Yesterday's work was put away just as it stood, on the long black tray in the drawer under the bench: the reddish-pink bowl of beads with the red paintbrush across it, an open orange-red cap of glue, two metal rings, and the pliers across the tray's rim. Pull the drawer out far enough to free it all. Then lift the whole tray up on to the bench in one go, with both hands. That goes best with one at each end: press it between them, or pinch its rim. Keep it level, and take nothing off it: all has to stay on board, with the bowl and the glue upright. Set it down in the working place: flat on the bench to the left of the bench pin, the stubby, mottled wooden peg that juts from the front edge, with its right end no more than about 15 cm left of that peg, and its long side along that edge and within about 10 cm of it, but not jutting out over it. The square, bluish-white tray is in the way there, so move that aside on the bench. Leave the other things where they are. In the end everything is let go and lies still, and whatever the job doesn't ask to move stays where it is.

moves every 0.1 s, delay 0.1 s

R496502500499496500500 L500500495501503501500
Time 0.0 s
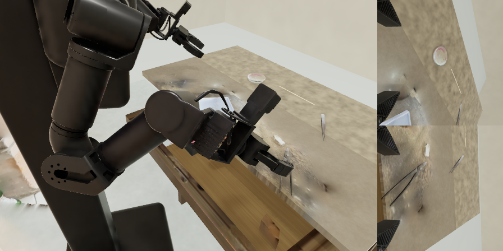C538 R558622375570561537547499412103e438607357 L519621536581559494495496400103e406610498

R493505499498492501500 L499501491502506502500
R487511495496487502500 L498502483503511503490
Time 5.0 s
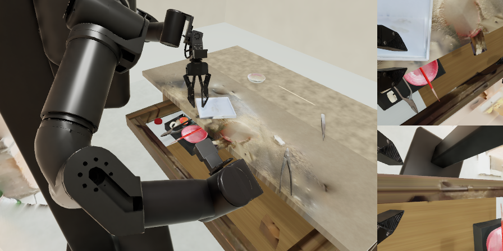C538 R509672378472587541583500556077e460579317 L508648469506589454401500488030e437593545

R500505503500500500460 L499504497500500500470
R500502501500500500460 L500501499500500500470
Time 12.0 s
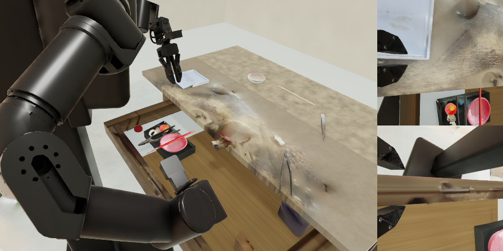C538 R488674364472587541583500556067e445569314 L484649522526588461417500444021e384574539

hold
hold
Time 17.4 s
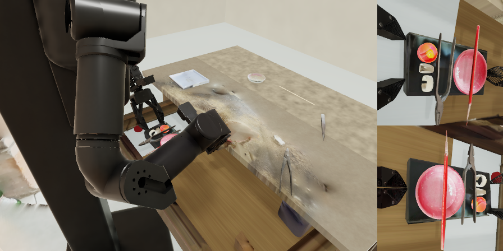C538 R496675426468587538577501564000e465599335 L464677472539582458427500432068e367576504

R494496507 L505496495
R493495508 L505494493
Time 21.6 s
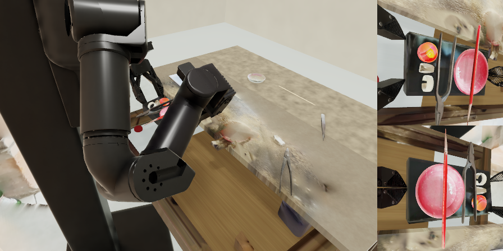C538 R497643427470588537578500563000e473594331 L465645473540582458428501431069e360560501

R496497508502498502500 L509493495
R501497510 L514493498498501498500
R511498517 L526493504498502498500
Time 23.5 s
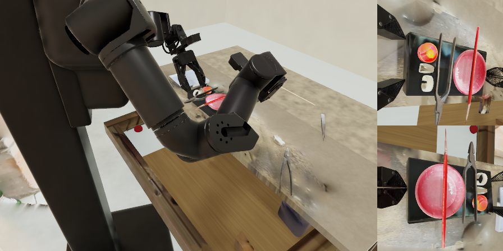C538 R538645451472588539581500559000e506593357 L508647499539581456425501434069e401602521

R499502513502498502500e509495507 L511500498498502499500
R498502512502498501500e509494505 L510500498
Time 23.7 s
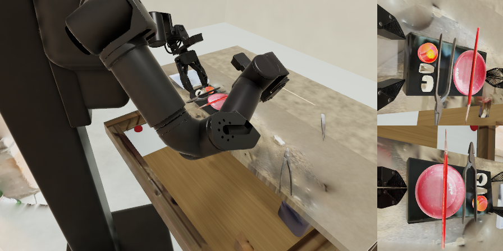C538 R540645453472587539581500559000e507592359 L510647500539581457425501434069e403602522

R497501509501497501500 L509499496498503499500
R495501509501497502500 L507499494499503499500
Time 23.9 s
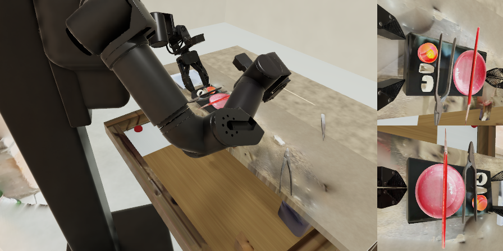C538 R542646453472588539581499559000e509591359 L512648501539581456425500434069e404603522

R494501509502498502500 L505500495
R493501509502498501500 L504501495
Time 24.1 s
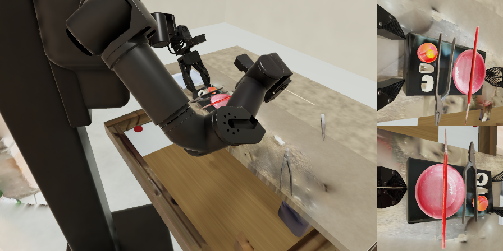C538 R543647454472588539581500559000e510591360 L513648502539581456424500434069e405603523

R493502509502498501500 L505501495
R493501508502497502500 L504500494
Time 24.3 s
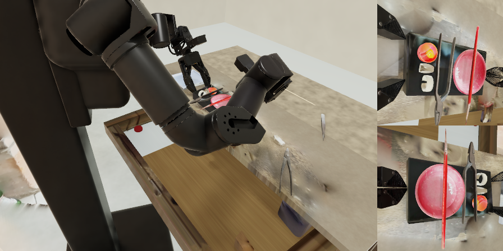C538 R543648454472588539581500559000e510591360 L514649502539581456424501435069e406603523

R492500508501497502500e504497502 L503499493
R491499508 L502499493
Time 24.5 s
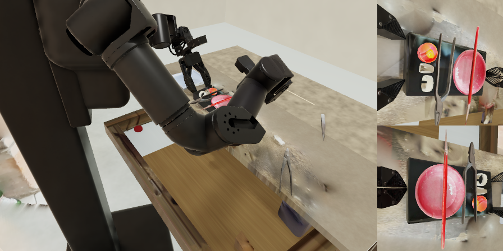C538 R544648454472587539581500559000e510591361 L514650502539581456424501434069e406603523

R491499507 L502498492
R490499506502498501500 L501497492
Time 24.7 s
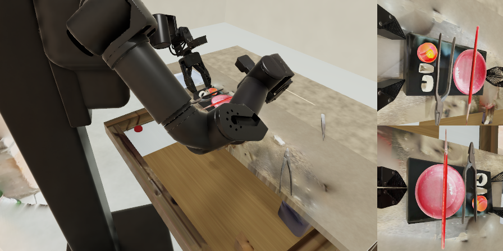C538 R544648455471588539581500559000e511590361 L514650502539581456424501435069e406603523

R490499506502498501500 L501497492
R489499506502498502500 L501497492
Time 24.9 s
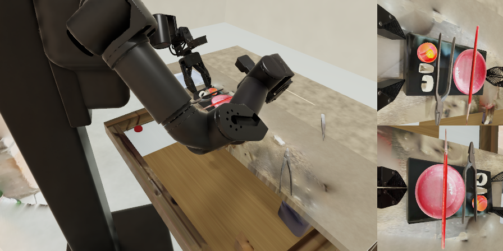C538 R544648455472588539581500559000e511590361 L514650502539581456424501435070e406603523

R490499506502498502500 L501497492
R490499506502498502500 L501497492
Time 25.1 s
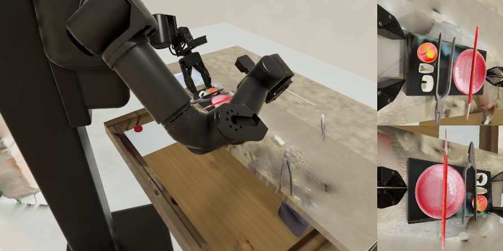C538 R544648455472588539581499559000e511590360 L514650502539581456424501435070e406603523

R490499506502498502500 L501497492
R490499506501498502500 L501497492
R490499506501498502500 L501497492
R490499506502498502500 L501497492
R490499506502498502500 L501497492
R490499506502498501500 L501497492
R490499506 L501497492
R489499506501498502500 L501497492
R493499504501498502500 L501498495
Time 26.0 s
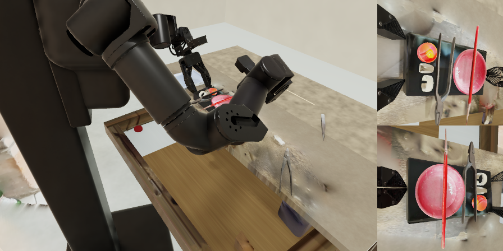C538 R544648455472588540581499559000e511590360 L514650502539581456424501435070e406603523

R497499502501498502500 L500499498
R499498500501498501500 L498498501
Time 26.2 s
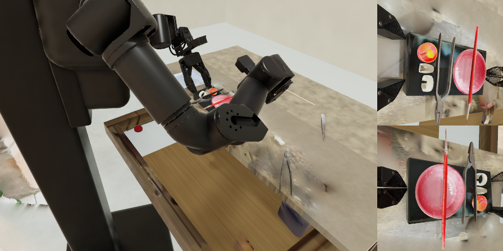C538 R544648454471587539580500559000e511590360 L514650502539581455424501435070e406603523

R501497498 L497497504
R508488489502499501514 L491488513498500499500
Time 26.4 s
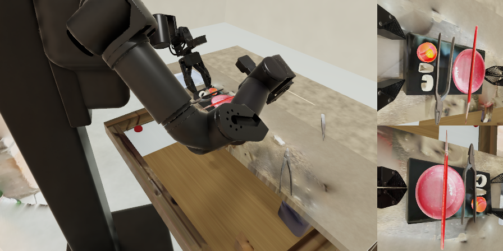C538 R543648454470587539580500560000e511590360 L514650503539580455423501436069e406603523

R514480480502500501512 L487479521
R521468474503501502540 L483468528497499498500
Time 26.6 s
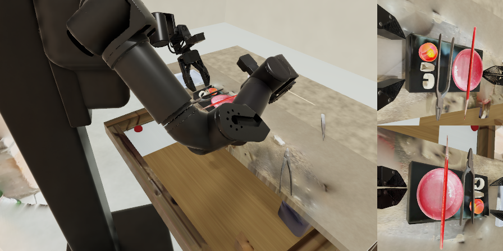C538 R544645452468586540579500561005e512588359 L512647505539579453423500436069e404602524

R520459473505500503537 L482461528496500497500
R520464478505501501540e507480481 L486467526497499497500
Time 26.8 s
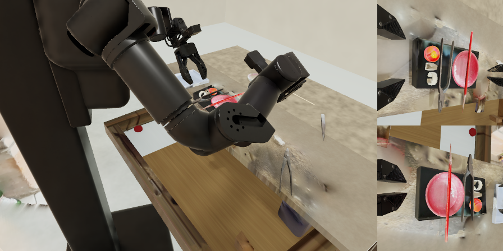C538 R547639447466584542579501561025e512586355 L508640510540577450423499436069e401600524

R516473483503501501529e506482484 L490475518498499497500
R509487490501500500518 L495487509
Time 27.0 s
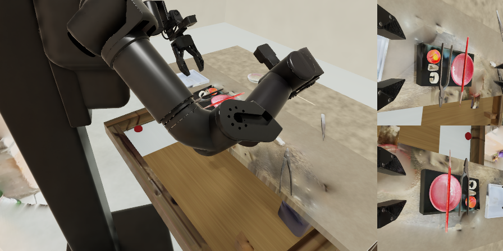C538 R551632443465582545579500561049e514582352 L506633514542575449423499436069e399599524

R504496496501500499508 L498496504
hold
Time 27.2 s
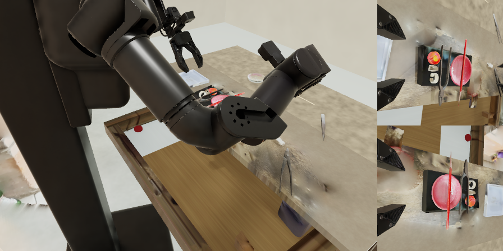C538 R552630441465582546579500561060e514581351 L505631516543574449424500435069e398599524

hold
hold
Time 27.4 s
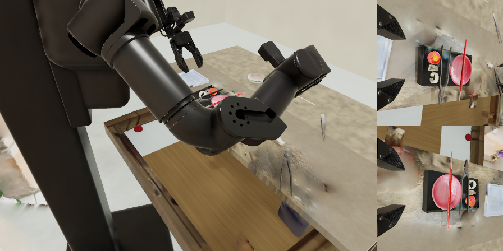C538 R553630441466582546579499561061e514581351 L505631516543574449424500435069e398599524

hold
hold
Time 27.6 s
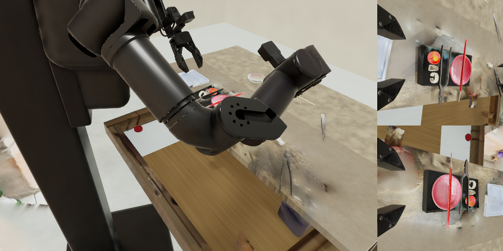C538 R553630441466582546579499561061e514581351 L505631516543574449424500435069e398599524

hold
hold
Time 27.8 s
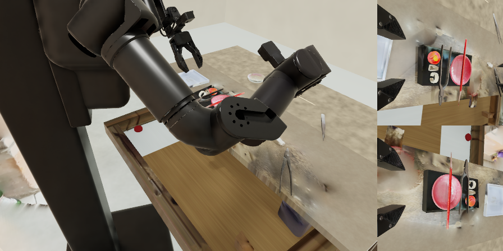C538 R553630441466582546579499561061e514581350 L505631516543574449424500435069e398599524

hold
hold
